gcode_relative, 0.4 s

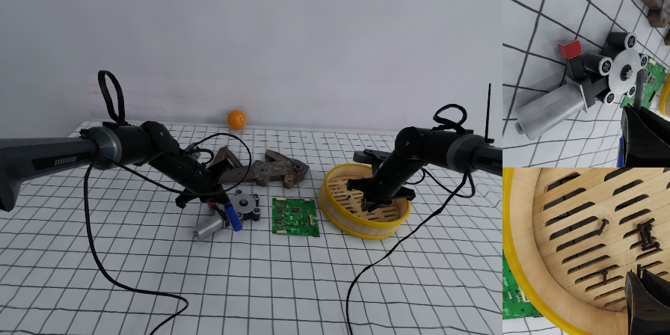R 389 -281 56, 10 -1 -99, -18 -98 -1, 6. L 370 82 96, 18 -52 -83, 35 -75 55, 5. Camera 23 30 512, 74 -2 -68, 1 -100 4

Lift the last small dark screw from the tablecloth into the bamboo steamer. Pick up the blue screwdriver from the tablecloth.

T1 G91 G1 X-1.0 Y1.2 Z-8.3 A-0.2 B0.0 C0.3 S22.0
T2 G91 G1 X-16.9 Y-75.5 Z7.7 A-11.4 B9.4 C11.3 S0.0
